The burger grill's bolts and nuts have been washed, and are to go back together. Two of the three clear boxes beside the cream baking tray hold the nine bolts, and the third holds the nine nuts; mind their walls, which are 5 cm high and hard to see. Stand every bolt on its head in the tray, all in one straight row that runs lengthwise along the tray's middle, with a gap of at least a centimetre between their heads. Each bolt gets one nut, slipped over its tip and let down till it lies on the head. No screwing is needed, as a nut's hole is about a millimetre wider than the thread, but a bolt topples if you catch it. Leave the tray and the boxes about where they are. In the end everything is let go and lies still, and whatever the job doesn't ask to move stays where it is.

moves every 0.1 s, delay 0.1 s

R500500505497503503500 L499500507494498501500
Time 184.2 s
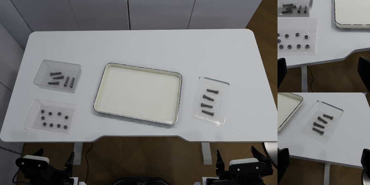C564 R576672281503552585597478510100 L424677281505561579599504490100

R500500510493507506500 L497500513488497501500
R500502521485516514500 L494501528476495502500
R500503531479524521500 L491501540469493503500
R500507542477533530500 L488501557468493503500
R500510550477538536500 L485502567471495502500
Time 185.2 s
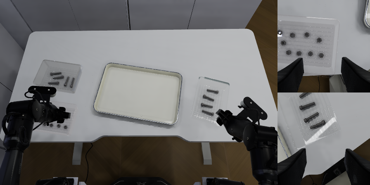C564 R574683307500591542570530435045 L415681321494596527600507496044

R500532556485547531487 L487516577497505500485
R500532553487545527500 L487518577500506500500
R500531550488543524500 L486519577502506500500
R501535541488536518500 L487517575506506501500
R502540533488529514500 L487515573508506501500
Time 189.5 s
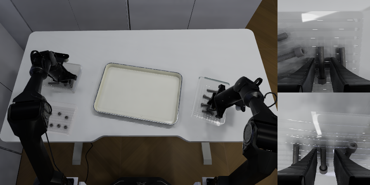C564 R570714334472596508480502402023 L407713372500599513599502483021

L499501499500500500479
L499501499500500500493
L500502499499499500494
L500501498499500500494
hold
L500494498501500500494
L500487497503500500494
L506471495506503501494
L512457494509507502494
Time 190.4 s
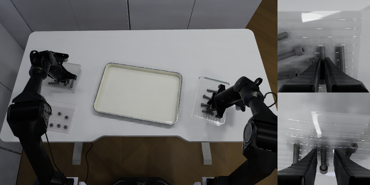C564 R570714334472596508480502402023 L407711371500599514598502483006

L523454489509518504494
L533458485508528505494
L548474476504543507494
L557486470501554509494
L564495465500562509494
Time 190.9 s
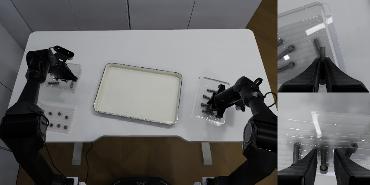C564 R570714334472596508480502402023 L418695367502597524586510451006

L566498464500565509494
L565502463501566509494
L565505463501567508494
L561519464497565507494
L557532466494562506494
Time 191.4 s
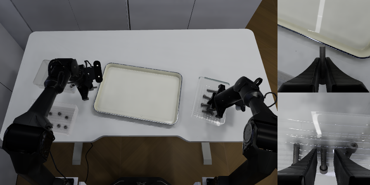C564 R570714334472596508480502402023 L446695354511598518511517402006

L549541471492551505494
L542545476490541504494
L525536484491524503494
L512525492493512502494
L499514499495503500494
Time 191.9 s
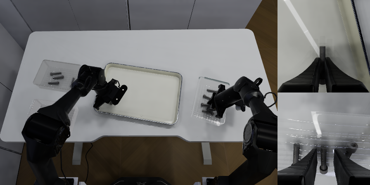C564 R570714334472596508480502402023 L465710345512599500451506413006

L493508502496499500494
L493504501497498500494
L496502500
L499501499499499500516
L500501498499500500516
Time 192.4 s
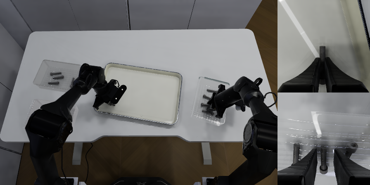C564 R570714334472596508480502402023 L463713346511599497451503413008

L500501498499500500511
L500501498
L500501498
L500501498
L500501498
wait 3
L502494503505501503500
L505488507511502505500
L505481504516501513500
L506475500520501520500
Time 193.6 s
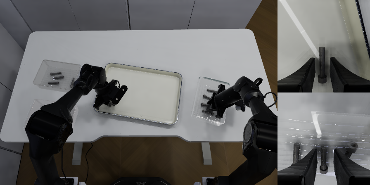C564 R570714334472596508480502402023 L464711346508600500450504413021

L503481496520500524500
L499489495519500526500
L497500496515501522500
L497507497511502518500
L498505498506502510500
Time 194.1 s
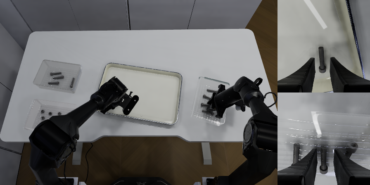C564 R570714334472596508480502402023 L467707343479595523446508416021

L497503500503501506500
L498499504501498501500
L498496508501495498500
L499496507501496498500
L499496506501497499500
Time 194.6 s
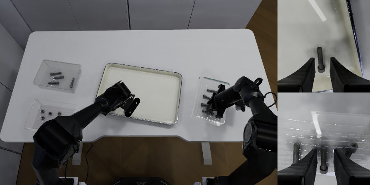C564 R570714334472596508480502402023 L467707343473593526446508416021

L500498503
L500499502
hold
L500499502
L500499502
L500499502
L500499502
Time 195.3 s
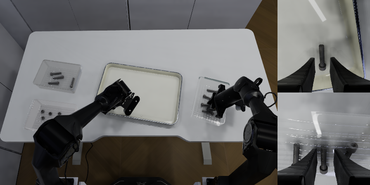C564 R570714334472596508480502402023 L467707344473593525448508415021

L500499502
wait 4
L501502500
L501504500499500500500
L501509500498499501500
L501514500496499502500
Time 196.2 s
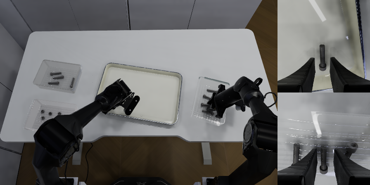C564 R570714334472596508480502402023 L467707344473593525448508415021

L500513499496499502500
L500510498497499501500
L499505498
L500501498
hold
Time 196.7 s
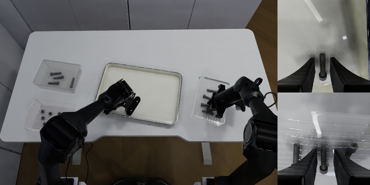C564 R570714334472596508480502402023 L467712345471593521449504414021

hold
L500500499499500500478
L500500499499500500478
L500500499499500500492
L499500499499500501494
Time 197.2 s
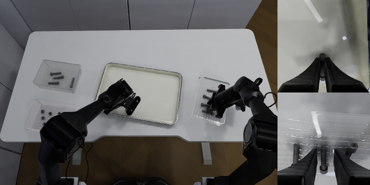C564 R570714334472596508480502402023 L467712345471593521450504414006

L499500499499500501494
L499500499500500500494
L500493501504498496494
L501486504509495491494
L508478507517490479494
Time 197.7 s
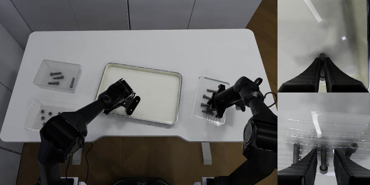C564 R570714334472596508480502402023 L466711344472593521451505413006

L517474510524486469494
L526478513527480458494
L532482515527476450494
L533484518524474445494
L531483520521473442494
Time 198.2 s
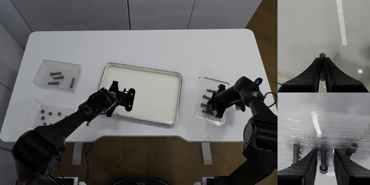C564 R570714334472596508480502402023 L471703347507588547488548413006

L534483518515475441494
L537484515511478440494
L541484511506482439494
L541486509504486440494
L534491509501489446494
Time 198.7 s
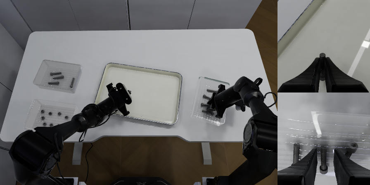C564 R570714334472596508480502402023 L482702352546556568557540428006

L527496508499491453494
L521494508500495465494
L518490507502498474494
L512491505502500485494
L509493502502500492494
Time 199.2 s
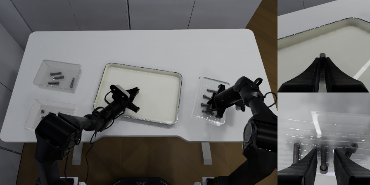C564 R570714334472596508480502402023 L490705355560531574577502436006

L504498497501501497494
L501502493500501499494
L501500494
L502498495
L503497496
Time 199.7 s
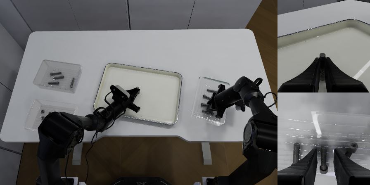C564 R570714334472596508480502402023 L490706355560530574578499437006

L503496496
L503496496
L503496496
L503496496
L503496496
L502496497
L501497499
L500497500
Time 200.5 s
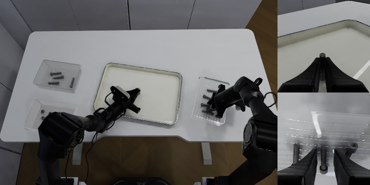C564 R570714334472596508480502402023 L491706354561529573577499436006

L500498500
hold
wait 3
R500499500500500500477
R500500500500500500477
R500500500500501500492
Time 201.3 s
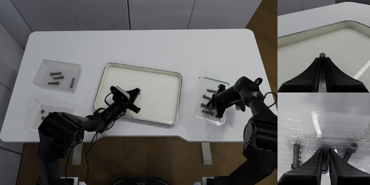C564 R570714334472596508480502402008 L491706354561529573577499436006

R500500500500501500495
R500500500500500500495
R500500500500500500495
R500491500502500499495 L501500500
R500483501505500498495 L501501500
R499467501512497495495 L501502500
R498455501518495492495 L501502500
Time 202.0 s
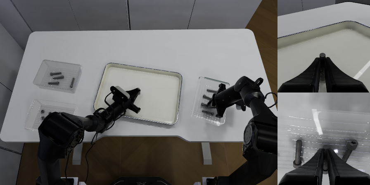C564 R570711334473596511480506402007 L491706354562528574577499436006

R488453502526485487495 L501503500500500500517
R479455504532477482495 L500503500499500500517
R466467508536465476495 L498496497500500500511
R458477511539458471495 L496489494501500500500
R452484513540454469495 L485481493501497503500
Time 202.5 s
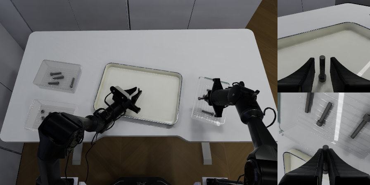C564 R562697335485590542514544411007 L491705354562527574577498436022

R449485514541453469495 L475476494500495505500
R448486514540454470495 L458483502495489512500
R447488514540456470495 L444491510490484518500
R446491514539458472495 L429499516483480522500
R445494513538460473495 L420504518477478524500
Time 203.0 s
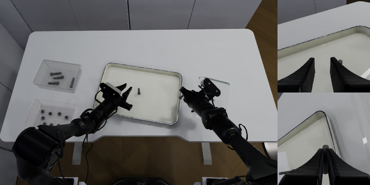C564 R544696342480565573578556472007 L478695354549536579584505446022

R444502512536462475495 L416503519473478521500
R443508510535464476495 L415502517470479518500
R442513511535467479495 L414504515466480512500
R442515512535468482495 L416506513463482508500
R448513510532473487495 L421507511462485501500
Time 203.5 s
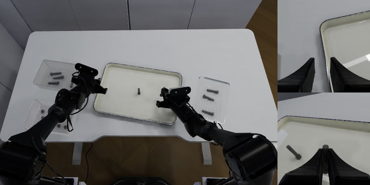C564 R523701351457540581590523537007 L443692363511572568595513472022

R453508508530477491495 L425507508462487497500
R464500506524483496495 L439514504467491495500
R473494504519488499495 L452521501471495493500
R484494502511493500495 L472524498478498493500
R491496501506496500495 L485522496483500494500
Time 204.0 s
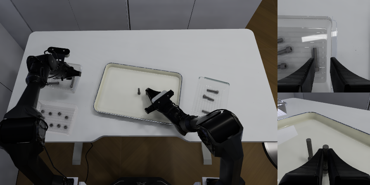C564 R508706356439521576578497563007 L416696370505594533599500487022

R499500499502499500495 L495514495490501496500
R504503497500501500495 L499506496495502498500
R503501497 L500502497497502499500
R502499497 L500501497
R502498499 L499501497
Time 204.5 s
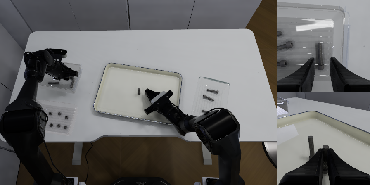C564 R507708356438521576577496564007 L414700369508597523599495488022

R501497499 L499501497
R501497499 L500501497
R501497499 L499501497
R501497499 L499502497
R501497499 L499502497
R501497499 L499502497
R501497499 L499501497
R500497500 L499501497
R500498500 L500501497
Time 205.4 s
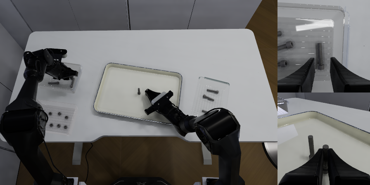C564 R508707355439521576577496563007 L414700369508597523599495487022

R500498500 L500501498
R500498500 L500501498
R500498500 L500501498
R500498500 L500501498
L500501498
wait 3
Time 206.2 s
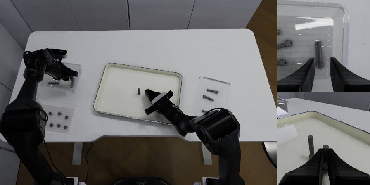C564 R508707355439521576577496563007 L414700369509597521599494487022

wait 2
L500503500
L500506500499499500500
L500514501497499499500
L500521502495499498500
L500525502494499498500
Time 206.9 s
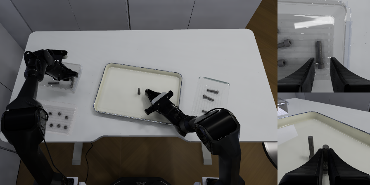C564 R508707355439520576577496563007 L414703369509598519599493487022

L500526502494499497500
L500520501495499498500
L500513501497499498500
L501506500
hold
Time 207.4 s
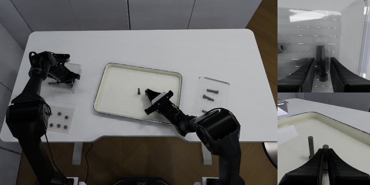C564 R508707355439520576577496563007 L413712370512599513599490489022

hold
hold
hold
L500500500500500500478
L500500500500500500478
L500500500500500500492
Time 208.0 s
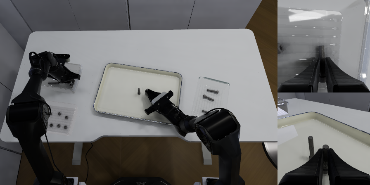C564 R508707355439520576577496563007 L414712370512598512599489489007

L500500500500500500494
L500500500500500500494
L500500500500500500494
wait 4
R500502500 L500493498501500501494
R500503500 L501486497502500501494
R500504500499500499495 L501470496506501502494
R500505500 L501457496509501502494
R500506500498500499518 L509455493510509505494
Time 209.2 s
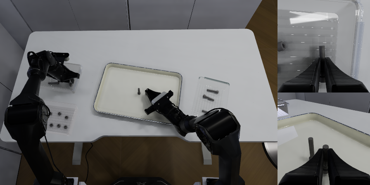C564 R507707355438520576577495563007 L414707370512598516599490488006

R500506500498500499518 L516459490510517507494
R505501495498500496512 L528474483507531509494
R510497490498499492500 L536487477504541511494
R524491484499500483500 L542495473503550513494
R537487482499501475500 L545499471502555514494
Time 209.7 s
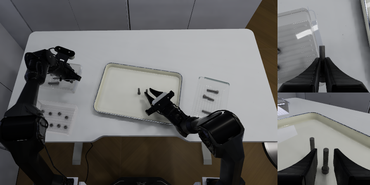C564 R509704353439522576577492564023 L423694365512596524589501455006

R550485481499502466500 L546499470503558514494
R557486481498502460500 L546499470504559513494
R559489484496501456500 L544501470504560513494
R560492486494501455500 L542502470505561514494
R561499486489499454500 L541516471501560512494
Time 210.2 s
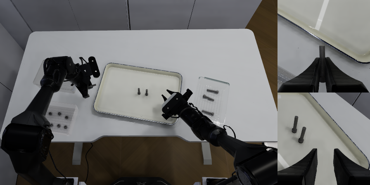C564 R529693346457547577565457563023 L444693356514597519527515405006

R562502486485499454500 L541529471497558511494
R564509484477498454500 L541539475493549507494
R565512483472497455500 L541546477491541505494
R563519481464497458500 L526538485491526504494
R561525480458499461500 L513527492493514502494
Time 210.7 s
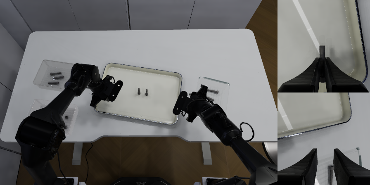C564 R552691341495581559529445578023 L463706346513599503456509411006

R553534482456499466500 L501515499495504501494
R547539484457499471500 L493508503496499500494
R532533488467500480500 L493504502497498500494
R520524491477501488500 L495501500
R509513493487503495500 L499500499499500500516
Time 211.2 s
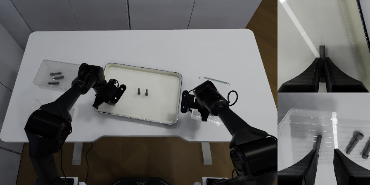C564 R567705337528595512511484598023 L463712347513599497451503413006

R504507494492504498500 L500500498499501500516
R503504494494504499500 L500500498499501500511
R502503495495504500500 L500500498
R503503495496503499500
R503502496496502499500
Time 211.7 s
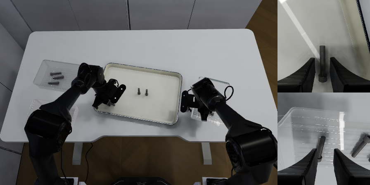C564 R568707336530595506512490599023 L463712347513599497450503413021

R503502496496502499500
R503502496497502499500
R503503496497502499500
R504503496497503499500
R503503496497503499500
R503503496497502499500
R503503496497502499500
R503503496497502499500
R503503496497502499500
R503503496497502499500
R503503496497502499500
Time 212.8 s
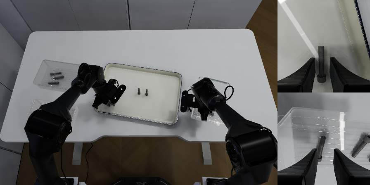C564 R568707336530595505512491599023 L463712346513599496450503413021

R503502497498502499500
R502500498
R500499500
hold
hold
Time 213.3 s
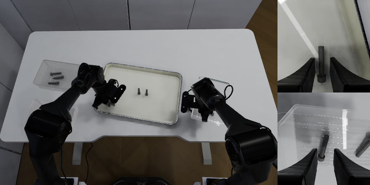C564 R569707335531595502513493599023 L463712346513599496450503413021

hold
R500502500499501500500
R500505500498501500500
R500510500496501499500
R501514500494502499500
R501513500495502499500
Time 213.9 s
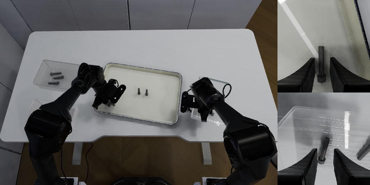C564 R569710335531595499514496599023 L463712346513599496450503413021

R501510500496502499500
R500505500
hold
hold
hold
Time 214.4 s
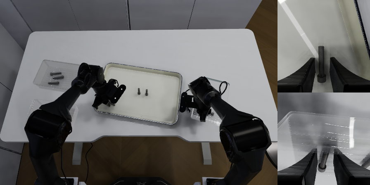C564 R569713335532594494515501599023 L463712346513599496450503413021

hold
R500500500500500500477
R500500500500500500477
R500500500500500500491
R500500500500500500495
R500500500500500500495
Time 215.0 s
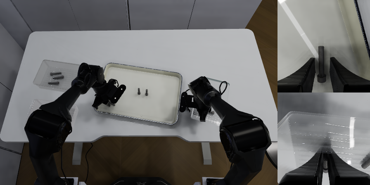C564 R569713335532594494516501599007 L463712346513599496450503413021

R500500500500500500495
R500492500503500501495 L502495501504501504500
R500485501505500502495 L504489502508502507500
R494469503517501507495 L504481500514501515500
R488456504527502511495 L504475499520500521500
R475450510539504521495 L505482500523499523500
R463449516548506528495 L506491502524499523500
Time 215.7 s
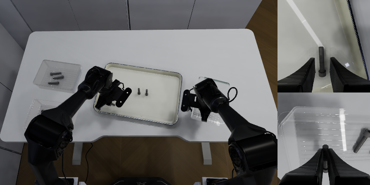C564 R567702335525596511519483597007 L466706345496600509448506415021

R451459520549508537495 L504502502518500519500
R444467523546509542495 L501508500513502515500
R441478524538509545495 L497507498506501510500
R440484523533509547495 L494505498502500507500
R441492522525509547495 L496500502501497502500
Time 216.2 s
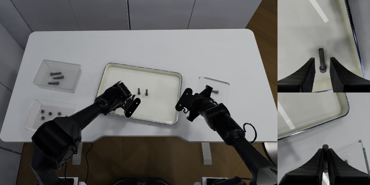C564 R550691341486575565550449570007 L468707343475593527444509417021

R442497522520508546495 L496496506501494499500
R442510521514506544495 L497496506501495499500
R442518519511504542495 L498497504501497499500
R449518518509504537495 L499499502
R455514517509503533495
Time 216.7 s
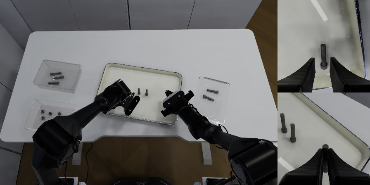C564 R527700349460543581581476553006 L467706344474593527447509416021

R466504514509502525495
R474495512509501519495
R485493507507501511495
R492494503504500506495
R498498498502500502495
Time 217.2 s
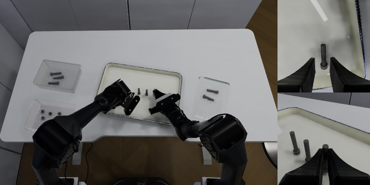C564 R516707354454526585587495549006 L467706344474593527447509416021

R501501495501499500495
R501500496
R500498496
R498496497
R498495497
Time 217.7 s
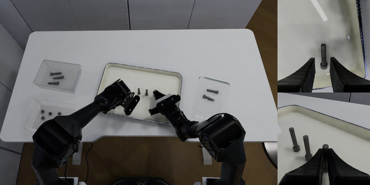C564 R517708353454528585587496549006 L467706344474593527448510415021

R498495497
R498495498
R498495498
R498495498
R498495498
R498495498
R498495498
R498496498
R498497498
R499498499
R499499499
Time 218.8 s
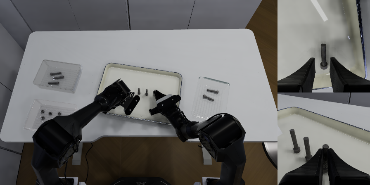C564 R517707353454526585587496549006 L467706344474593527448510415021

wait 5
L500503500
L500505500499499501500
L500511499497499502500
L499515499496499502500
L499513499496499502500
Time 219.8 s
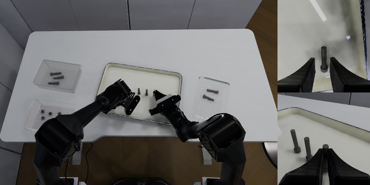C564 R517707353454525585587495549006 L467708345473593525448508415021

L498510499496499502500
L499505499
L499502498
L499500498
L499500498
